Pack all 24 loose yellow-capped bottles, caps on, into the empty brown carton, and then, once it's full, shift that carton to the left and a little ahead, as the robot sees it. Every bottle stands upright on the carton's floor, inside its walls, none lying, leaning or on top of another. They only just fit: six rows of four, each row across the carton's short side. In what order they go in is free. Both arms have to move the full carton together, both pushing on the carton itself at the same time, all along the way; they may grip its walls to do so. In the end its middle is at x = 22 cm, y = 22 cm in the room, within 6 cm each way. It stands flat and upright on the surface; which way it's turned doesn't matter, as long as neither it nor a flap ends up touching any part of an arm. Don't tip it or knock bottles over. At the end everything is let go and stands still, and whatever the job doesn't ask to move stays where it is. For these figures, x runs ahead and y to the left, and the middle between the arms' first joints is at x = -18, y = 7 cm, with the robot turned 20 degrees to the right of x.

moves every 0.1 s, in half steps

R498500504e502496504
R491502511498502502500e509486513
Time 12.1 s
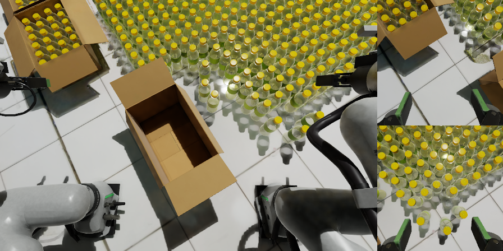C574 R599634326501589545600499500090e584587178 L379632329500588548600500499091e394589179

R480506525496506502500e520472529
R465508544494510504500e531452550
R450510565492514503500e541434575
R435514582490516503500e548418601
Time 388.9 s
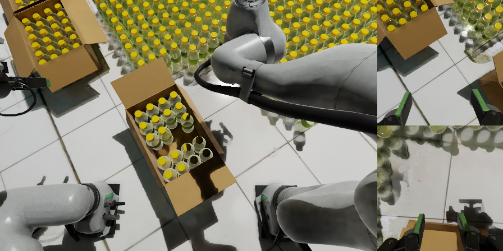C574 R534675354501600500563499422054e577563253 L379632329500588548600500499091e394589179

R568500562500488504500
R568504564500488502500
R570506567498488502500
R570506567498488502500
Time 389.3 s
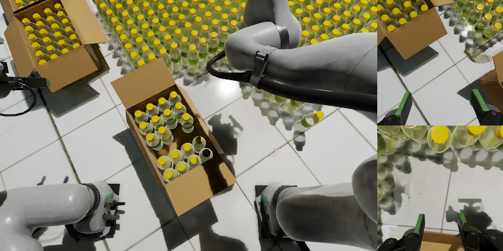C574 R546675362501600500565500424054e579564257 L379632329500588548600500499091e394589179

R570508569498488502500
R572510569498488502500
R570512567498488502500
R547510549498490500500
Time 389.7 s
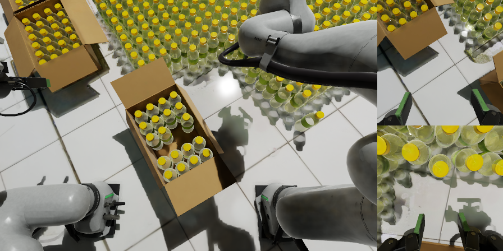C574 R557676371500600501568500426054e580565262 L379632329500588548600500499091e394589179

R541514545498492500500
R536514540498492500500
R536514538498490502500
R530510532498492502500
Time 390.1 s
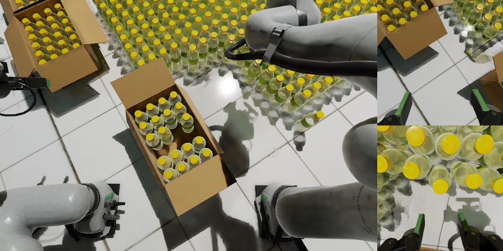C574 R563678376501600500569500428054e580567266 L379632329500588548600500499091e394589179

R526512528498492502500
R520510525498492502500
R517510523498490502500
R513508521500492502500
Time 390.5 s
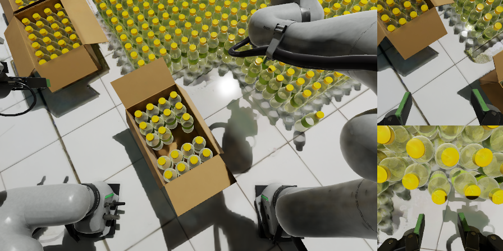C574 R566679378501600500570500429054e581568268 L379632329500588548600500499091e394589179

R511510519500492502500
R511512519500494502500
R511512519500494502500
R513514521500494502500
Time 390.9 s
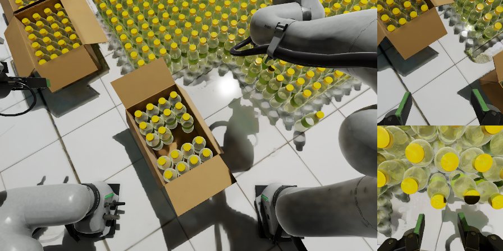C574 R568680379501600500571499430054e581568270 L379632329500588548600500499091e394589179

R511514521500494502500
R507510518500494502500
R503508516500494502500
R501504514502494502500
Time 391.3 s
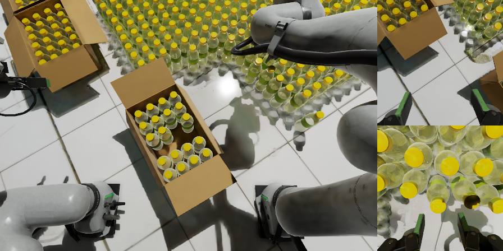C574 R569681380501600499571499430054e581569271 L379632329500588548600500499091e394589179

R501504512
R501502512
R499504510
R497504508
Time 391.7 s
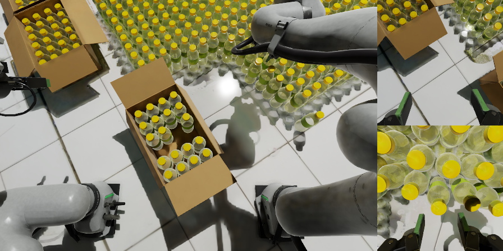C574 R569681381501600500573499431054e581569272 L379632329500588548600500499091e394589179

R496504506
R494502502
R494500500
R496498500
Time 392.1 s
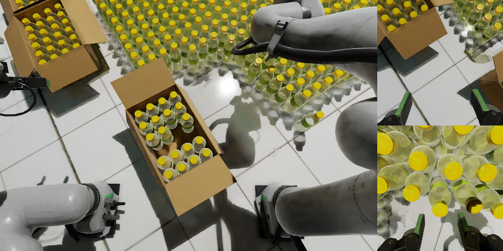C574 R569682382501600500573500432054e581569272 L379632329500588548600500499091e394589179

R496498498
hold
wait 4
R500514500
R500528502
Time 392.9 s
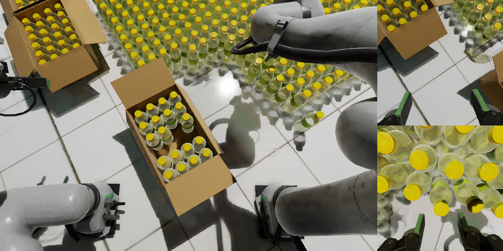C574 R569682382500600500573500432054e581569273 L379632329500588548600500499091e394589179

R500538502
R500546502
R500544500
R500538498
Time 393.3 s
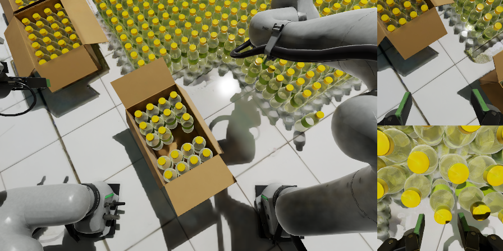C574 R569687383500600500573500432054e581571275 L379632329500588548600500499091e394589179

R500532496
R500530494
R500526494
R500524494
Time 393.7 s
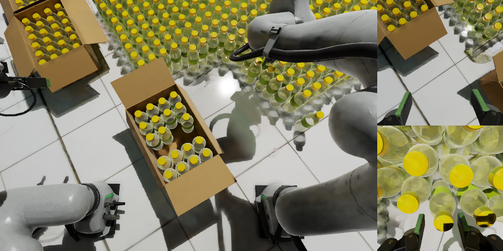C574 R569691383500600500573500432054e580572277 L379632329500588548600500499091e394589179

R500518494
R500512494
R500508494500500500460
R500506494500500500460
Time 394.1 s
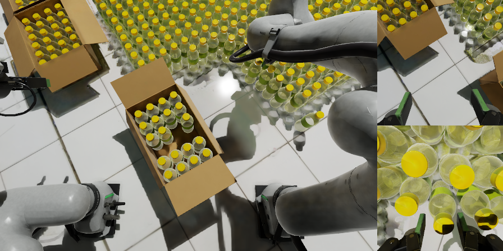C574 R569692383500600500573500432047e580572277 L379632329500588548600500499091e394589179

R500506494500500500460
R500504494500500500460
R500502496500500500467
R500502496500500500470
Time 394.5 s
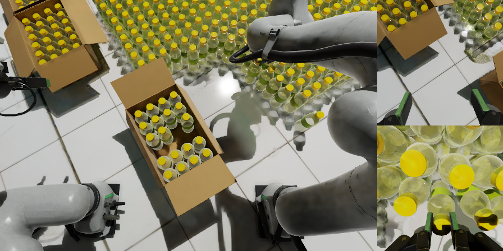C574 R569693382500600500573500432030e580572277 L379632329500588548600500499091e394589179

R500502496500500500470
R500502496500500500470
R500502496
R500502496
R500502496
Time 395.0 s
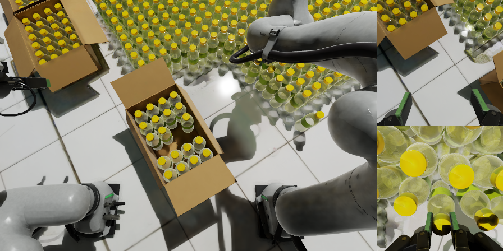C574 R569693382500600500573500432030e580572277 L379632329500588548600500499091e394589179

R500502496
R499484492
R495466486
R480442473498502500490
R462416462500506500490
R435388444500508500490
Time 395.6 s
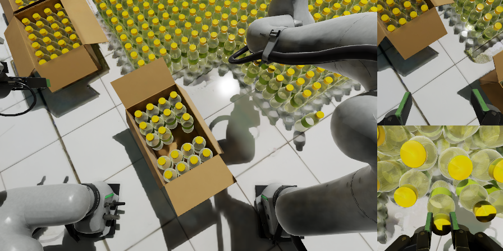C574 R566689380499600500573501432030e580570274 L379632329500588548600500499091e394589179

R414372426500510498490
R432394438498510498490
R428396431498510498490
R428396427498512498490
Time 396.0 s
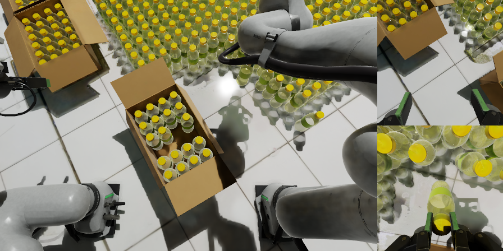C574 R554677371499600500572501430030e579566263 L379632329500588548600500499091e394589179

R417388421498514498490
R405376416500514498490
R399370413500514498490
R401370414500516498490
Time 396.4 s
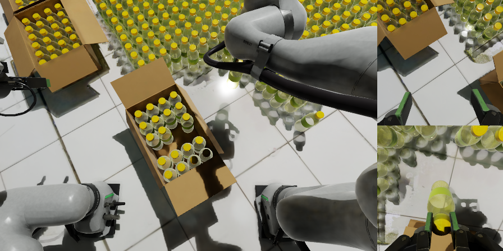C574 R539663360499600500569500428030e579563252 L379632329500588548600500499091e394589179

R403370414500516498490
R405372418500516498490
R405370422500516498490
R403368424500516498490
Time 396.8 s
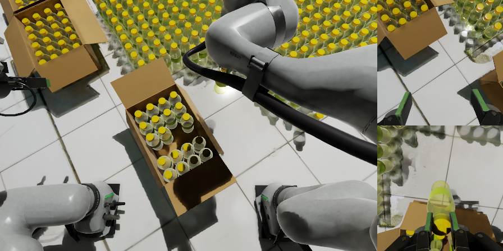C574 R524649348499600500566501425030e579562243 L379632329500588548600500499091e394589179

R402368426500516498490
R402370426500514498490
R410390432500514498490
R420408439498516498490
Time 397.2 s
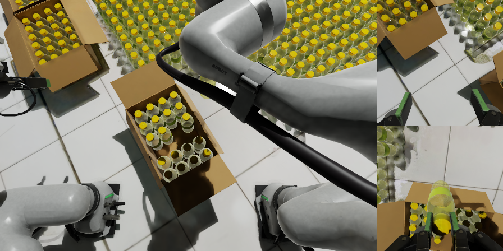C574 R509636336499600501563501422030e579562238 L379632329500588548600500499091e394589179

R425436443498516498490
R429456445498516498490
R429476445498516500490
R427488445498516500490
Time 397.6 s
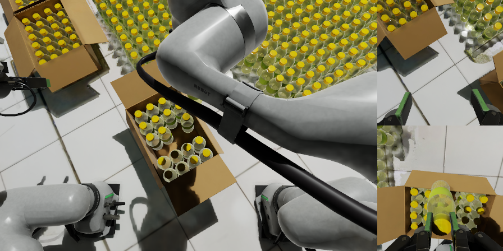C574 R499633328500600500559501419030e577562237 L379632329500588548600500499091e394589179

R427496447498516500490
R425502449498516500490
R444496468500514500490
R446496475502512500490
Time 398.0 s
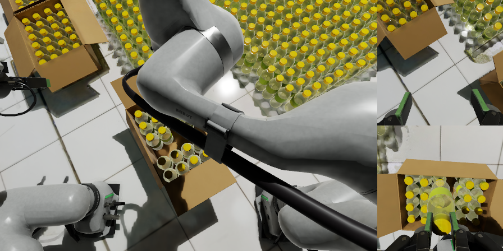C574 R490637319501600499556499417030e576562237 L379632329500588548600500499091e394589179

R451494479502512502490
R451494479502512502490
R461490485502510502490
R465490488502510502490
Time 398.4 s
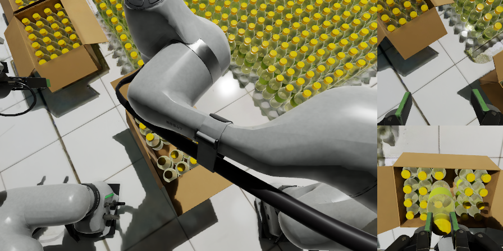C574 R484639315501600498554498416030e575562238 L379632329500588548600500499091e394589179

R468488492504512502490
R468488492504512502490
R474486494504510500490
R476486496504510500490
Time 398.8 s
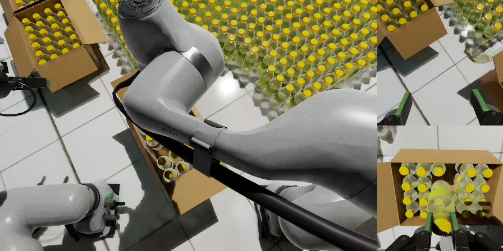C574 R481641313500600498552498415030e574562239 L379632329500588548600500499091e394589179

R480488499504510500490
R480490501504508500490
R480490501504508500490
R482488501504508500490
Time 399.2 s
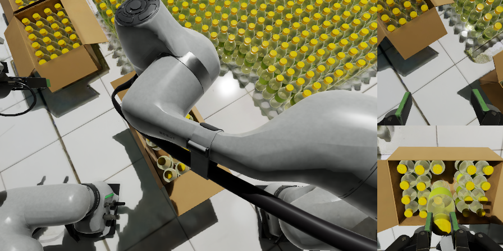C574 R480643312501600498551498414030e573562239 L379632329500588548600500499091e394589179

R484484505504508500490
R488480507504508500490
R490478507504506500490
R489476509504506500490
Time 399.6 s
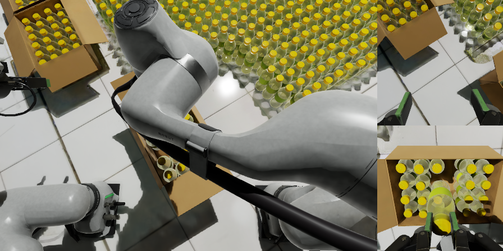C574 R479643311501600498550498414030e573562240 L379632329500588548600500499091e394589179

R489476509506506500490
R489476509504504500490
R494480508
R498486506
